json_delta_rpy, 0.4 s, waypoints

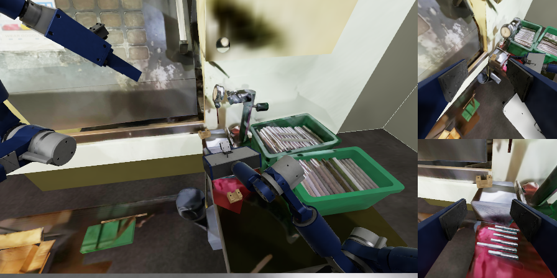R 585 -32 126, 85 27 -44, 30 -95 0, 68. L 558 198 424, 53 -47 -71, -67 -74 0, 59. Base. Head 0 41. Camera 115 -3 588, 75 0 -66, 0 -100 0

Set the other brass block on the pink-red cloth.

{"right": {"position": {"x": 61.1, "y": 33.7, "z": 8.5}, "rotation": {"roll": 0.6, "pitch": -1.1, "yaw": -1.4}, "grip": 0.78}, "left": {"rotation": {"roll": -0.1, "pitch": 0.0, "yaw": 0.0}, "grip": 0.67}, "head": {"pan": 0.0, "tilt": -0.1}}
